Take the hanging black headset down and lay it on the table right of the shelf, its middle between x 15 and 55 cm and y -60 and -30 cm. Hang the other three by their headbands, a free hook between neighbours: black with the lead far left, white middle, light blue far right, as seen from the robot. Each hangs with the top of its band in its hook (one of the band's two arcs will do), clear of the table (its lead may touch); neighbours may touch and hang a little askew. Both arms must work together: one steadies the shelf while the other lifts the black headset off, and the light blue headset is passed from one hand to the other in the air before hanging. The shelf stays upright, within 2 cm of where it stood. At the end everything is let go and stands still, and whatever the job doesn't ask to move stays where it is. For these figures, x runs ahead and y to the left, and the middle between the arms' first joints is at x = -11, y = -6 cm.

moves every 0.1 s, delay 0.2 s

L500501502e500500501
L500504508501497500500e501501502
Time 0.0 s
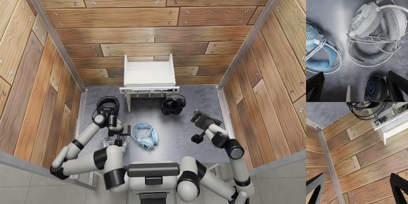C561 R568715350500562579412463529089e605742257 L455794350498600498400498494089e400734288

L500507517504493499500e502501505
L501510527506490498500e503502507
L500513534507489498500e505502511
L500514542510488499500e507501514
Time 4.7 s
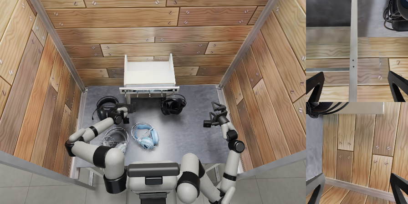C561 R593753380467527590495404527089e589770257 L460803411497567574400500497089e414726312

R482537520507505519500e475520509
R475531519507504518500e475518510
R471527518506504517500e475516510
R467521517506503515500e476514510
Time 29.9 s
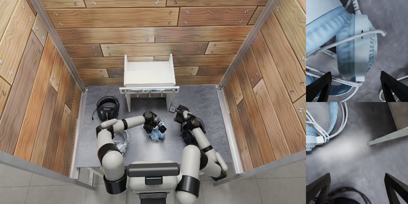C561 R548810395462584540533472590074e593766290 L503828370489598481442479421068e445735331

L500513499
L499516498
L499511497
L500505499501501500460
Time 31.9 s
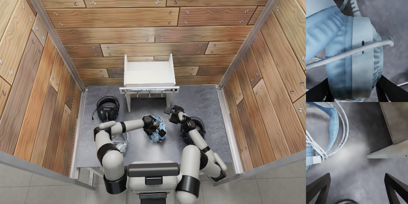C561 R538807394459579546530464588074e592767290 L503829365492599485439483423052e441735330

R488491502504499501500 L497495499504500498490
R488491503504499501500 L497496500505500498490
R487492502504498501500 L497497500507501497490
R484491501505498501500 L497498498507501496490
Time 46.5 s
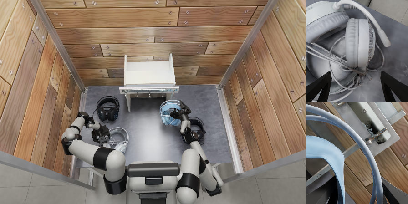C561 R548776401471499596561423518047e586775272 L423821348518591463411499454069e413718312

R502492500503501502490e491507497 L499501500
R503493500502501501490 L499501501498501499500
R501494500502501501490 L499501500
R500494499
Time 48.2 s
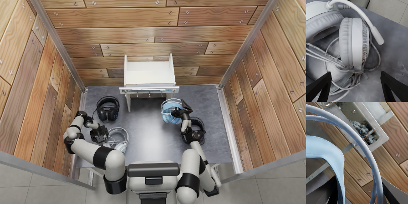C561 R550773402474495596563424514047e584777272 L421821348519590460410499456069e415721314

R501500514 L502511487
R500501514499501500490 L501513489
R500501514 L501514491
R501502515 L501516492
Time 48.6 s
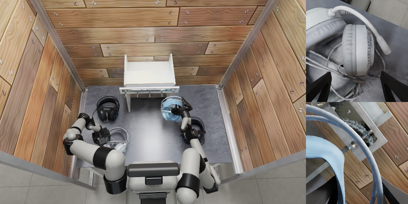C561 R550771406474494596563424512047e584777276 L424824344519590460410500457069e413721312

R502502512 L501512494
R502505509499501499490e494503507 L501512494
R501508508500501499490e492504505 L502513495
R500507507501501500490 L502514494
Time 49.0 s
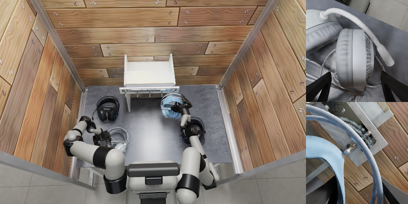C561 R550771411475493597563423511047e582777280 L425829341519589459410499457069e413723311

R500508505502500499490 L503514495
R501507503503501499490 L504514497
R500505502 L504511498
R500504502500500500528 L503506500500499500460
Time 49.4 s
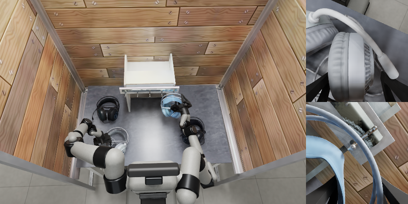C561 R551773412476491597562422508047e580778281 L425834338518589459410499456069e413726311

R500502501500500500528e495503500 L502502502500499500460
R500502501500500499525e495503500 L501501503501499500460
R501505501499500499507 L501501503501499500460
R500507501 L500501503501499500460
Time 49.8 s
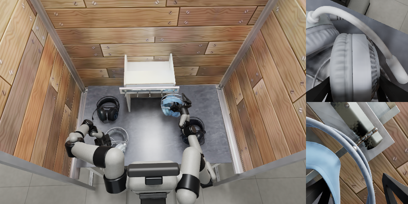C561 R550772413476488596563422506070e579779282 L426836337519589459410499457051e413727311

R500506500 L500501503501499500460
R501506500 L500500503
R502504494 L501495502
R503503489 L501489501
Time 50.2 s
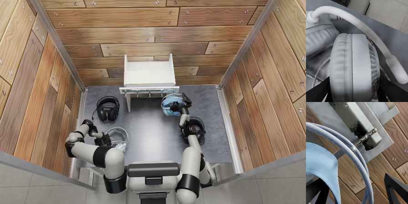C561 R550772413476489596562422506074e578779282 L426836337519589459410499456051e413727311

R503503485 L502485499
R501500484 L499482498
R502499486e494504484 L497484498
R502499486500499501500e494504484 L501488501504500500490
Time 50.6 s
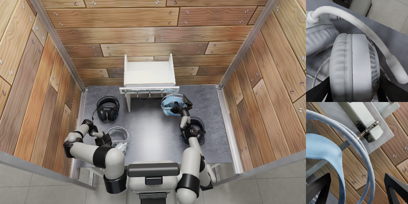C561 R552774409477490597562422507074e579780278 L427833338520589460410500456051e412725310

R501498485 L504490504507501500490
R500497484499498500500 L506491504508501499490
R501497485 L503491504507501500490
R499493489498495500500 L505493505509501500490
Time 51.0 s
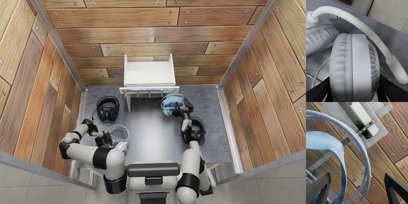C561 R553774404476490597562422508074e578780272 L429829339520592465410503456051e410720307

R496489492497492501500 L507494508511501500490
R496484493497491500500 L509494508512501499490
R496487494497493500500 L506495506509501499490
R495488495497493500500 L505496505508501499490
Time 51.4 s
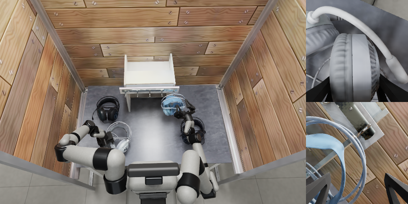C561 R553772400469494595562423515074e581779268 L433827342520596478410509458051e408715303

R495488496496492500500 L506496506509501500490
R495484497496491500500 L509495506510501499490
R494483497496491500500 L509495506510501499490
R494483497496491500500 L507495507510501499490
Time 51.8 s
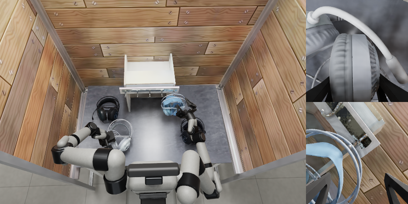C561 R553768399459499591560424526074e585776268 L436826345520598491409515460051e406713300

R494482497497491499500 L508495507510501499490
R495482497496491499500 L509495508510501499490
R494483497496491500500 L509495507510501499490
R494482498497491500500 L509495507510501499490
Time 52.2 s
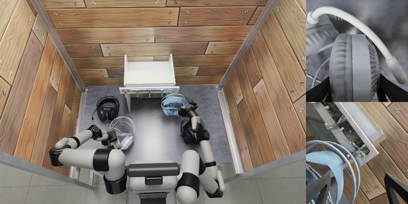C561 R551762398449505586556427538074e588774269 L439825349521598505409521464051e405711297

R495483498496491500500 L509496506510501499490
R497483498496491500500 L510497506510501499490
R496484498496492499500 L510497505510501499490
R497486498496492499500 L510497505510501499490
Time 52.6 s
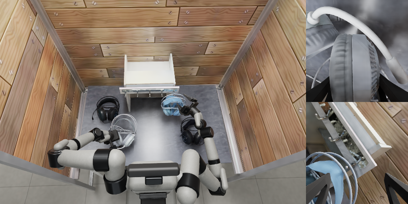C561 R549756396438509578551429549074e592771272 L443824353521596519409526468051e405710296

R498486498495492500500 L510497504510501499490
R499486499495492500500 L510496505510501499490
R499486499495492500500 L511496504509501499490
R500492501497496500500 L506497503505501499490
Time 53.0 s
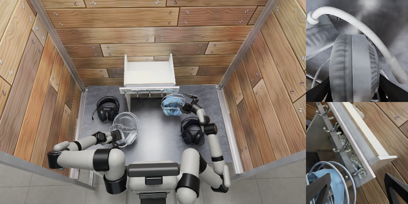C561 R547749395428514568543432559074e594768276 L446823357521592533409531473051e405710294

R500493501497497499500 L506498502505501499490
R499492499496495499500e510488507 L507498503507501499490
R500489499496494500500e511486508 L510497504508501499490
R500490500497495500500 L510497502506501498490
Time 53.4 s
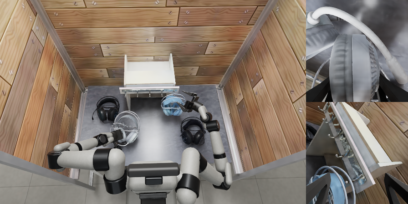C561 R546746394423517561538435566074e597766279 L448822359521588542409533476051e404711294

R499492500497496500500 L509498502506501499490
R499492500497496499500 L508497503506502499490
R501495500498497499500 L507498501503502499490
R502499501 L509498501503501499490
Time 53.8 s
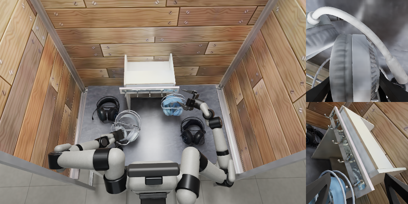C561 R545742394418519555533437571074e599762282 L450821361521584549409535480051e404713294

L508497502504501499490
L509497502504501499490
L508498502503501499490
Re505494499 L509498502503501499490
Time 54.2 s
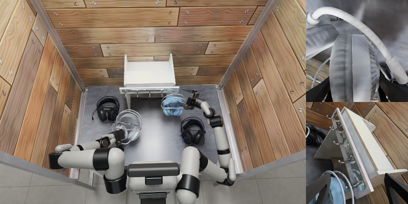C561 R546741394418520553531438572074e600761283 L451821362522582553409536482051e404714294

Re505493499 L509497501503501499490
L508497501503501499490
L508498501503501499490
L508498502504501499490
